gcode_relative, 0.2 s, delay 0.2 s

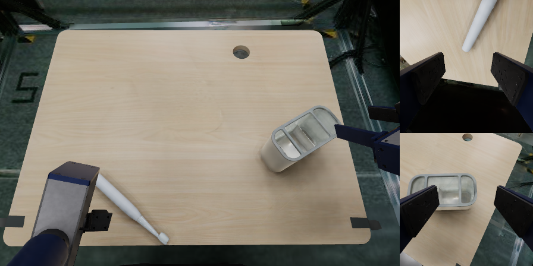R 495 -351 179, 53 29 -79, 47 -88 0, 71. L 374 144 130, 42 25 -88, -90 26 -35, 58. Camera 314 -59 579, 38 -1 -93, -1 -100 1

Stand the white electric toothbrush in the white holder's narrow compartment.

T1 G91 G1 X0.0 Y0.0 Z0.0 A0.0 B0.0 C0.0 S69.0
T2 G91 G1 X-15.0 Y-31.1 Z-11.2 A2.9 B6.6 C-7.9 S57.8
